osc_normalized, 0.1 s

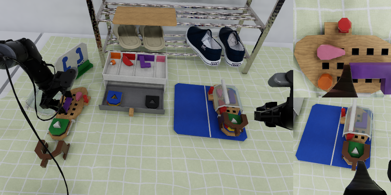R 270 -278 205, 65 6 -76, 9 -100 0, 31. L 380 312 48, -1 -23 -97, -100 3 1, 61. Camera -20 18 579, 64 1 -77, 5 -100 2

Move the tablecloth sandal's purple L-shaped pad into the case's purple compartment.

[0.000, 0.000, 0.000, 0.000, 0.000, 0.000, 0.37, 0.063, -0.046, 0.101, 0.028, -0.051, 0.120, 0.59]
